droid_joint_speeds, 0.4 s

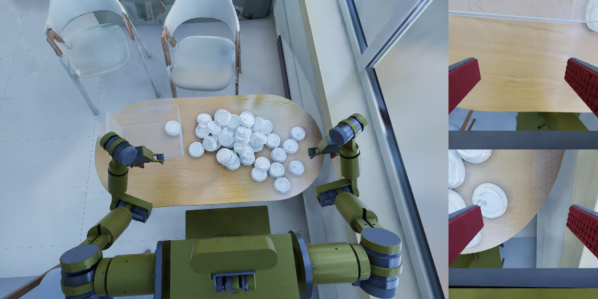R joints -59 84 -107 116 24 -144 -147, 405 -440 140, -2 -1 -100, -4 -100 1, 83. L joints -119 -94 114 -120 -22 140 -48, 415 327 138, 6 -12 -99, 12 -98 13, 83. Camera 80 12 1234, 33 -1 -94, -5 -100 -1

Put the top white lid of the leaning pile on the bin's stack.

[0.00, 0.00, 0.00, 0.00, 0.00, 0.00, 0.00, 0.00, 0.21, -0.28, 0.35, -0.01, 0.13, -0.40, -0.50, 0.00]
